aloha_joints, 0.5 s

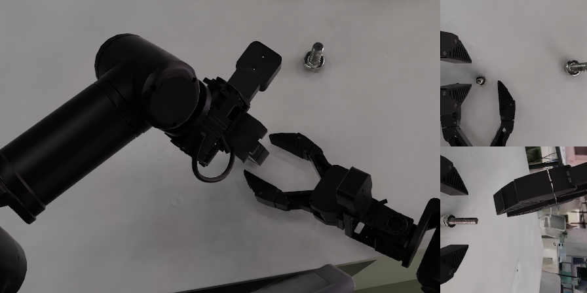R joints -19 -52 63 -100 -43 -12 -3, 474 -65 36, 68 68 -29, 71 -71 0, 72. L joints -89 18 -90 -76 120 70 36, 476 -34 104, 15 -17 -97, -74 -67 0, 31. Camera 158 59 1033, 33 -6 -94, -17 -98 0
[-1.556, 0.310, -1.567, -1.326, 2.096, 1.221, 0.623, 0.29, -0.334, -0.915, 1.095, -1.748, -0.745, -0.205, -0.055, 0.67]

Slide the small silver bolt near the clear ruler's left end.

[-1.549, 0.540, -1.541, -1.550, 2.174, 1.186, 0.721, 0.30, -0.334, -0.919, 1.095, -1.751, -0.747, -0.204, -0.055, 0.00]
